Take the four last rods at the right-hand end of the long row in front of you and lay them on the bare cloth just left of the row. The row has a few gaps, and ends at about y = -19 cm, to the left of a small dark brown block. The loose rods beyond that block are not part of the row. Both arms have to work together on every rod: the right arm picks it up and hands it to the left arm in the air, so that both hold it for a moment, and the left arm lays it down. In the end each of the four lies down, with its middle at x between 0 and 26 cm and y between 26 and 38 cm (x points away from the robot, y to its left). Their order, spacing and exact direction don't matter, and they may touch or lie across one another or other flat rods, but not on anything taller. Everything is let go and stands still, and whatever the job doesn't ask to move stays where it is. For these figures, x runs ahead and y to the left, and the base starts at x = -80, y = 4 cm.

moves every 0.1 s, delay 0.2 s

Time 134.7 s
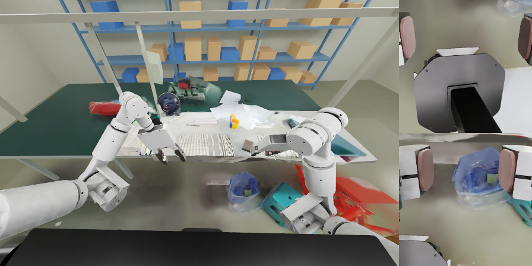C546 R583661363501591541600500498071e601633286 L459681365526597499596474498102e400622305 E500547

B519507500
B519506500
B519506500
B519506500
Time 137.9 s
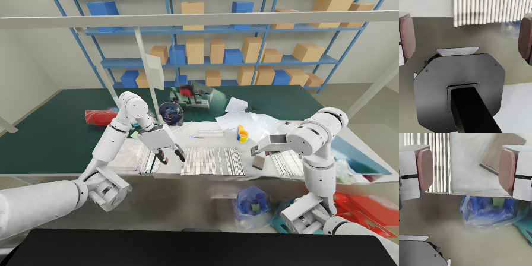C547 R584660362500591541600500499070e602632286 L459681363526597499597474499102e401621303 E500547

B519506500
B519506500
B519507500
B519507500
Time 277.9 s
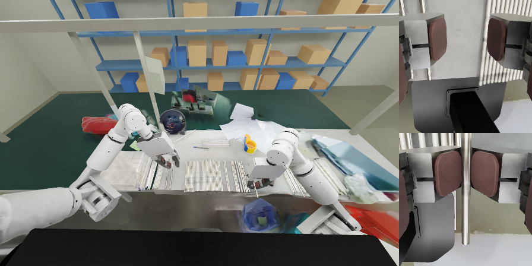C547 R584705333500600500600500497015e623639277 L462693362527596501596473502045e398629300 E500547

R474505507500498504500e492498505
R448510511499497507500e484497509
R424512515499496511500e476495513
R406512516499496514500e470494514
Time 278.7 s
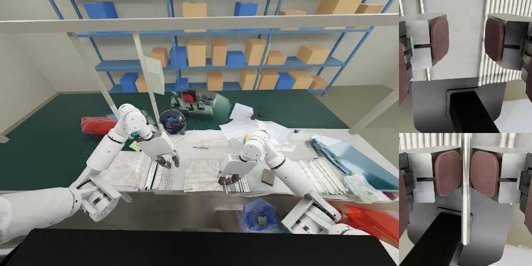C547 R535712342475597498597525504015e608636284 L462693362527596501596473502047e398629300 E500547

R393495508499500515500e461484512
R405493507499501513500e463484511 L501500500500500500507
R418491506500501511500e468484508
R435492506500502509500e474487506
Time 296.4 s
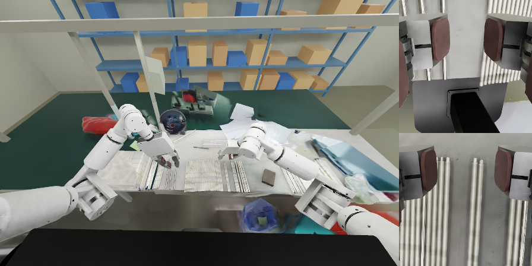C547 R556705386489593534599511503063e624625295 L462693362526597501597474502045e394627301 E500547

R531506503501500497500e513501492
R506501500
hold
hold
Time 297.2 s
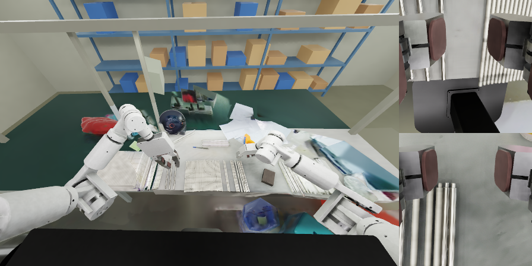C547 R583711391498592540600500503062e637628287 L462693362526597501597474502047e394627301 E500547

L500500500500500500507
hold
hold
L500500500500500500507
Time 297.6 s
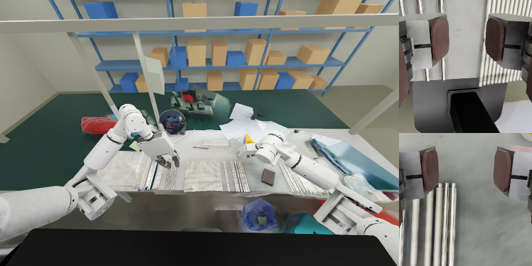C547 R583711391498592540600500503061e637628287 L462693362526597501597474502043e394627301 E500547

hold
hold
L500499500500500500507
hold
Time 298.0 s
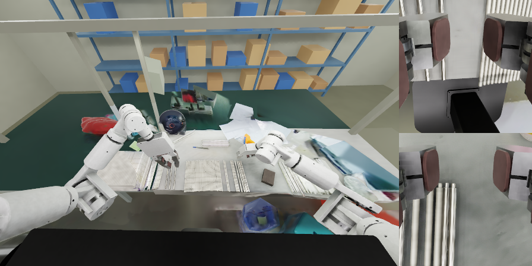C547 R583711391498592540600500503062e637628287 L462693362526597501597474502045e394627301 E500547

hold
L500500500500500500508
hold
hold
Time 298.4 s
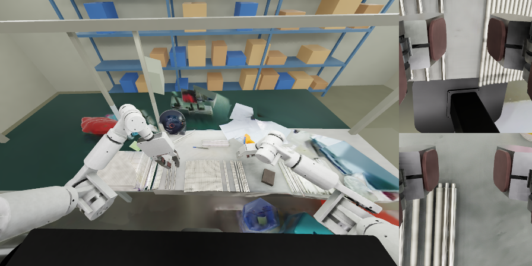C547 R583711391498592540600500503062e637628287 L462693362526597501597474502048e394627301 E500547

L500500500500500500506
hold
hold
L500500500500500500505
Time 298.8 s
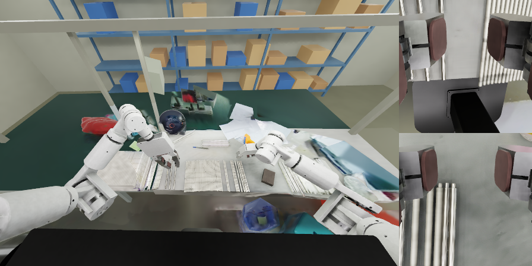C547 R583711391498592540600500503063e637628287 L462693362526597501597474502045e394627301 E500547

hold
hold
hold
L500499500500500500505
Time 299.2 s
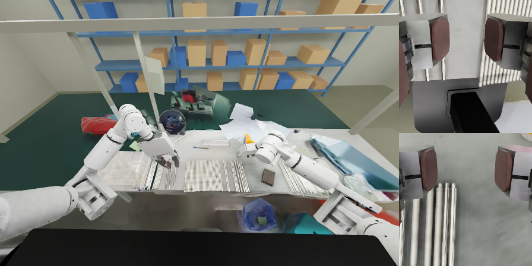C547 R583711391498592540600500503063e637628287 L462693362526597501597474502044e394627301 E500547

R501503502501500499460
R501507503501500499460
R500507502500500500495 L500500500500500500506
R500506502
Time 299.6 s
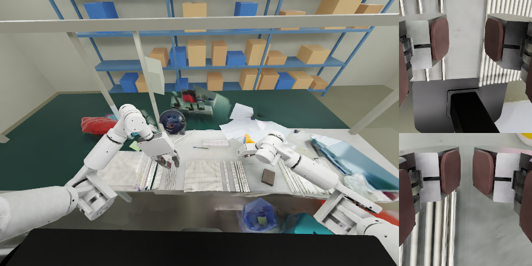C547 R583711392499591541600500504020e637628287 L462693362526597501597474502046e394627301 E500547

R501506503500500500506
R501506502 L500500500500500500507
R501505502
R500504502
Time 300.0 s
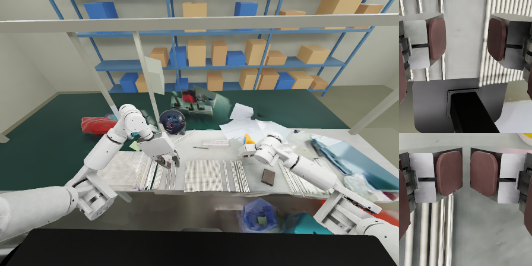C547 R583714393499591541600500503015e637628286 L462693362526597501597474502049e394627301 E500547

R500504501 L500499500500500500507
R500504501
R501503501
R501502501 L500500500500500500506
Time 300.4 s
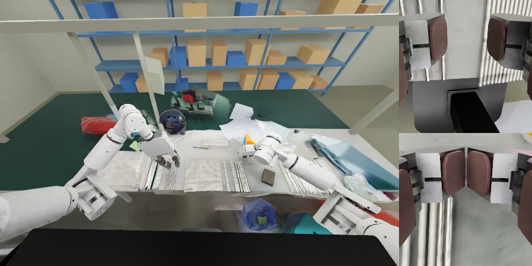C547 R583716394499591541600500503016e637628286 L462693362526597501597474502045e394627301 E500547

R500503501
R500502501
R500502501 L500500500500500500507
R500502500
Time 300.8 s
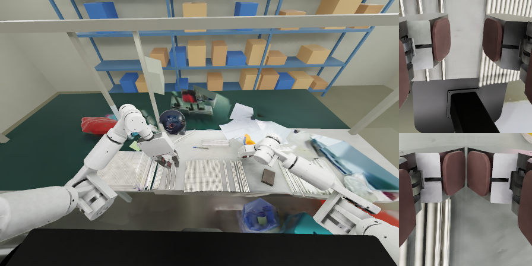C547 R584717395499591541600500503016e636628286 L462693362526597501597474502044e394627301 E500547

R500502500
R500502500 L500499500500500500505
R500503500
R499503500
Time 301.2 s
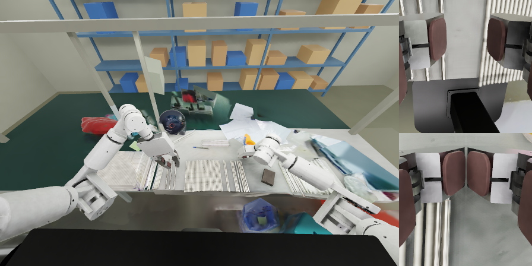C547 R584718395499591541600500503016e636628286 L462693362526597501597474502048e394627301 E500547

R500502500
R500502500 L500500500500500500505
R500502500
R500502500
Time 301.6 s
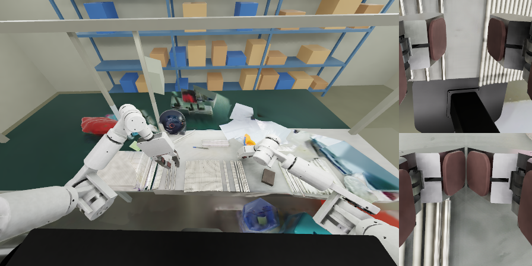C547 R583719395499591541600500503016e636629286 L462693362526597501597474502046e394627301 E500547

L500500500500500500505
hold
hold
L500500500500500500507
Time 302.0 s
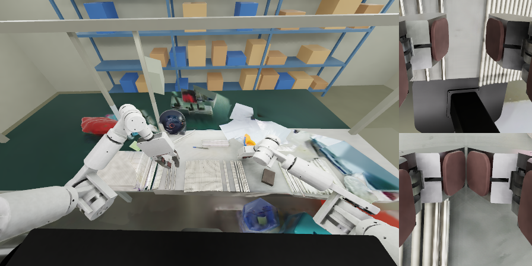C547 R584720395499591541600500503016e636629286 L462693362526597501597474502044e394627301 E500547

hold
hold
L500500500500500500507
hold
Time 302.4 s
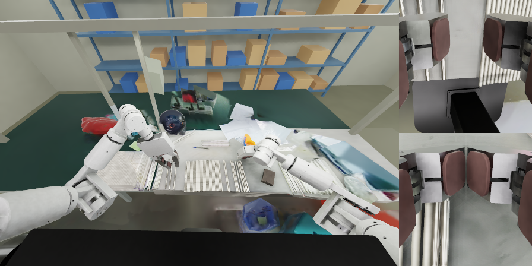C547 R584720395499591541600500503016e636629286 L462693362526597501597474502042e394627301 E500547

hold
L500499500500500500505
hold
R499500499
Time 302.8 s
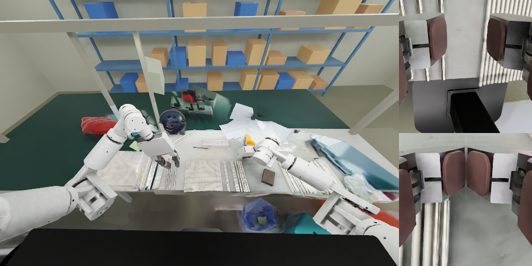C547 R584720395499591541600500503016e636629286 L462693362526597501597474502048e394627301 E500547

R500500497 L500500500500500500505
R500500493
R500500490
R502500489
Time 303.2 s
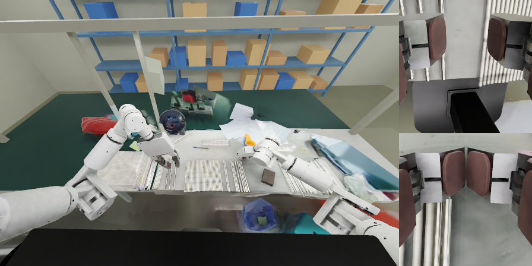C547 R583720394498591541600500504016e636629285 L462693362526597501597474502046e394627301 E500547

R503500488 L500500500500500500505
R502500486
R501500486
R501500489 L500499500500500500505
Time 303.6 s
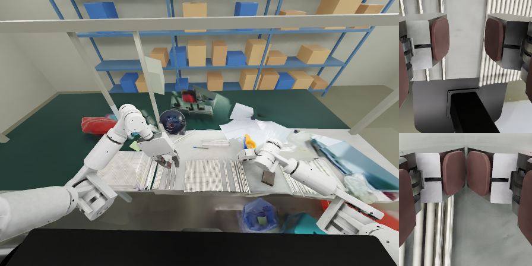C547 R583720390498591541600500504016e638630283 L462693362526597501597474502044e394627301 E500547

R501500488
R501500486
R500501488 L500500500500500500506
R500500488
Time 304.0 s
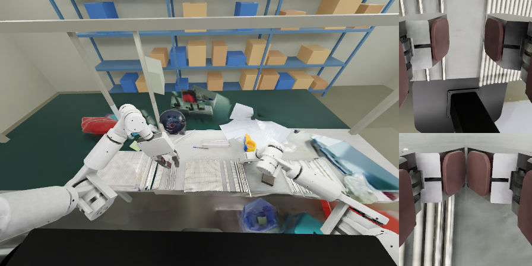C547 R583720384498591541600500504016e640632279 L462693362526597501597474502046e394627301 E500547

R501500487
R501500489 L500500500500500500508
R501500488
R501500486
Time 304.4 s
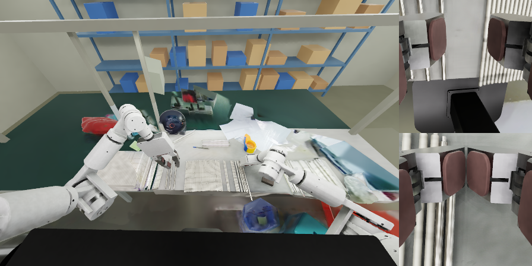C547 R583720379498591541600500504016e642633275 L462693362526597501597474502048e394627301 E500547

R501501488 L500500500500500500507
R500501488
R500500487
R501500489 L500499500500500500505
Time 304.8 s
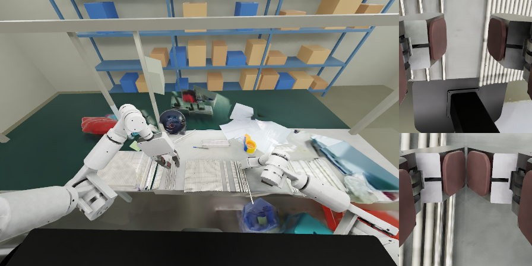C547 R584720374498591541600500504016e643634272 L462693362526597501597474502045e394627301 E500547

R501500491
R500500492e497505492
R500489497e495504497
R499478501 L500500500500500500505
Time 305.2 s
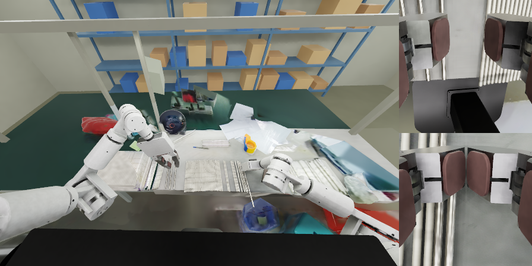C547 R584720370498591541600500504016e644635270 L462693362526597501597474502043e394627301 E500547

R499472503500500500531
R499472502500500500531
R499483501501500500510 L500500500500500500507
R499494501
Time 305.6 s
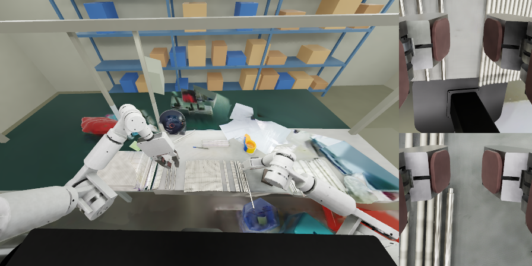C547 R585712369499592540600499503042e643635271 L462693362526597501597474502045e394627301 E500547

hold
L500500500500500500507
hold
hold
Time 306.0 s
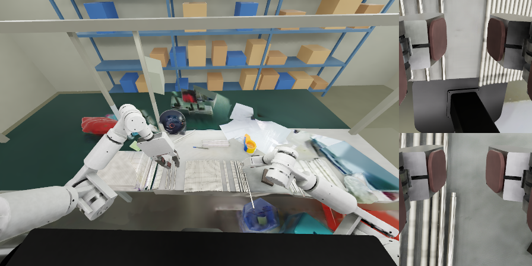C547 R585709370499591541600499504045e643634272 L462693362526597501597474502048e394627301 E500547

L500500500500500500505
hold
hold
hold
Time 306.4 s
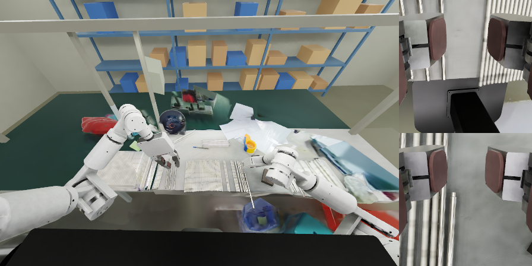C547 R585709370499591541600499504045e643634272 L462693362526597501597474502046e394627301 E500547

L500499500500500500505
hold
hold
L500500500500500500506
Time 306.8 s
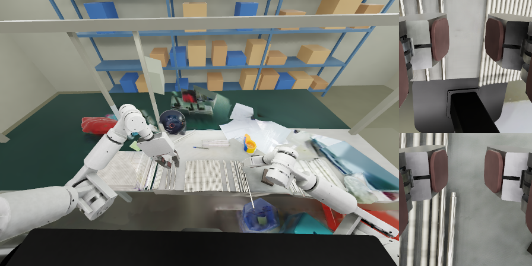C547 R585709370499591541600499504045e643634272 L462693362526597501597474502044e394627301 E500547

hold
hold
L499500500500500500506
hold
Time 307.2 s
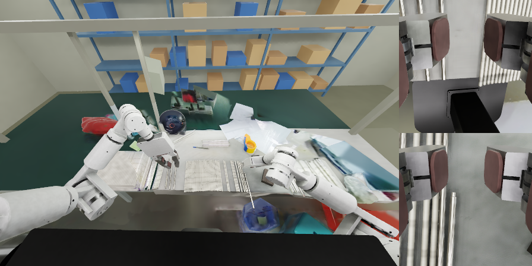C547 R585709370499591541600499504045e643634272 L462693362526597501597474502046e394627301 E500547

hold
L501500500500500500507
hold
hold
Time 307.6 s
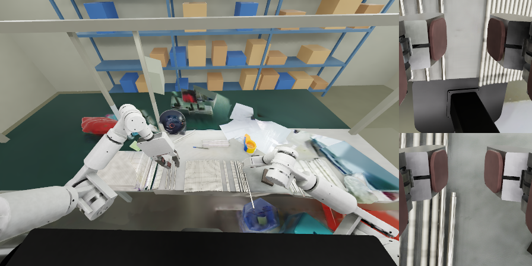C547 R585709370499591541600499504046e643634272 L462693362526597501597474502048e394627301 E500547

L500499500500500500505
hold
hold
hold
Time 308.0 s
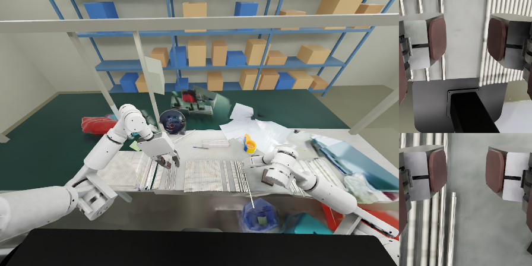C547 R585709370499591541600499504047e643634272 L462693362526597501597474502046e394627301 E500547

L500500500500500500505
hold
R500504487496501501500e499500501
R497514454487502501500e497500502 L500500500500500500506
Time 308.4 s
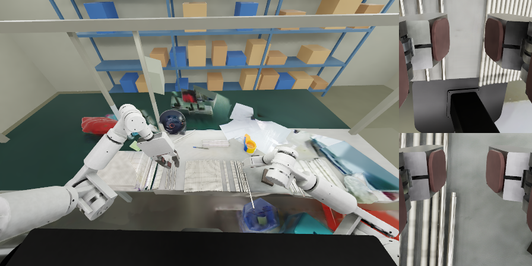C547 R585709370499591541600499504047e643634272 L462693362526597501597474502043e394627301 E500547

R495519420478501500500e493501504
R495515402474499499500e491502504
R497505410477498499500e492502503 L500500500500500500507
R499499440485498499500e495501502
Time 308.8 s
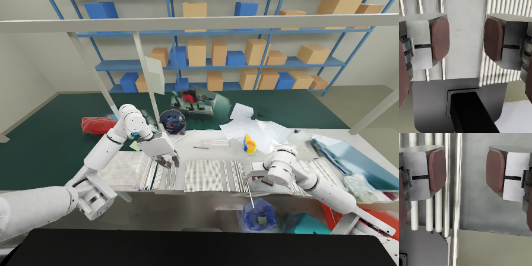C547 R584715350499597523600500502047e642635273 L462693362526597501597474502042e394627301 E500547

R499498477494499500500e498500501
R499499497 L500500500500500500507
hold
hold
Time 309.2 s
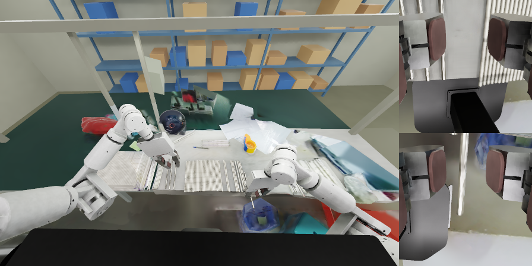C547 R583716324500600499600500504047e639635273 L462693362526597501597474502050e394627301 E500547

L500499500500500500508
hold
hold
L499500500500500500506
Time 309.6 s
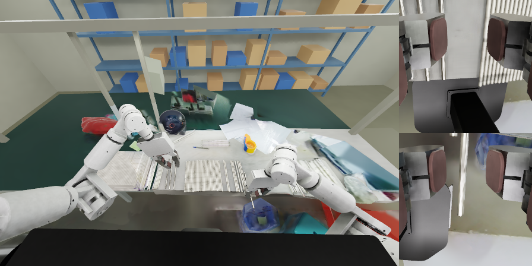C547 R583715324500600500600500504046e639635274 L462693362526597501597474502045e394627301 E500547

hold
hold
L500500500500500500506
hold
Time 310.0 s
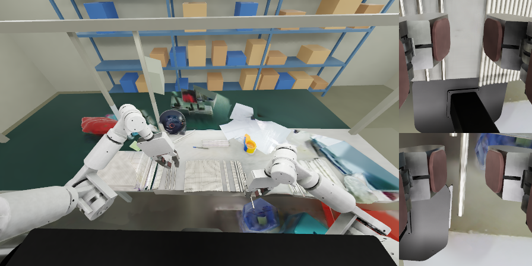C547 R583715324500600500600500504045e639635274 L462693362526597501597474502045e394627301 E500547

hold
L500499500500500500505
hold
hold
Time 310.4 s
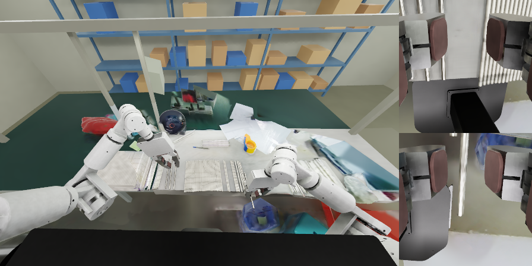C547 R583715324500600500600500504045e639635274 L462693362526597501597474502047e394627301 E500547

hold
L500500500500500500505
hold
hold
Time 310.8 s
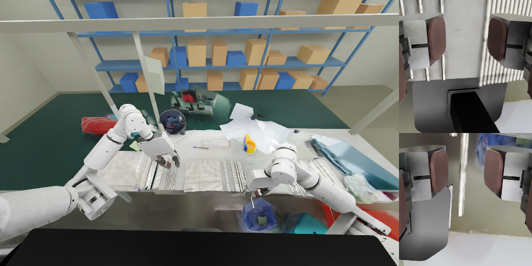C547 R583715324500600500600500504045e639635274 L462693362526597501597474502047e394627301 E500547

L500500500500500500507
hold
hold
L500500500500500500507
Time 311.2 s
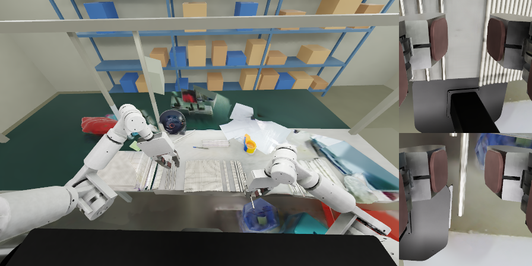C547 R583715324500600500600500504046e639635274 L462693362526597501597474502044e394627301 E500547

hold
hold
L500499500500500500506
hold
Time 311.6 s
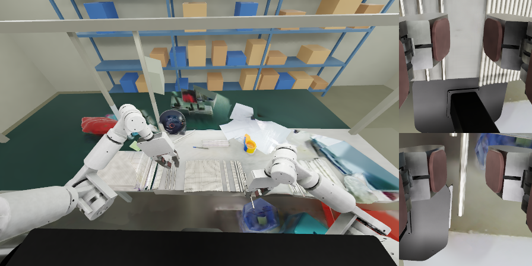C547 R583715324500600500600500504047e639635274 L462693362526597501597474502045e394627301 E500547

R500504499500501500500
R499508500500502500500 L500500500500500500505
R500509500500503500500
R500507499
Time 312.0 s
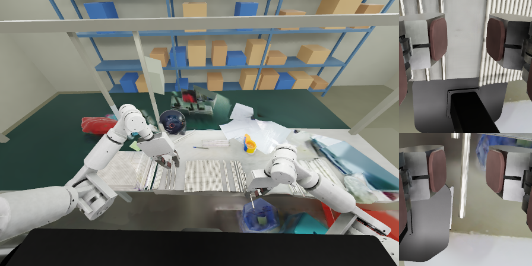C547 R582716325499600500600501503047e639636273 L462693362526597501597474502048e394627301 E500547

R500507499500502500500e492507493
R500508500e491507492
R498508499500502500500
R499507499
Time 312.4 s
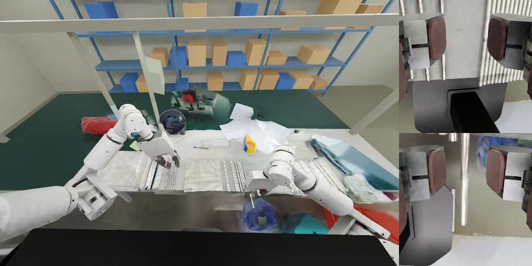C547 R582720325500600500600500500047e638637271 L462693362526597501597474502046e394627301 E500547

R500505499499501500500 L500500500500500500505
R500505499
R500505500e494504495
R500504500e493505494
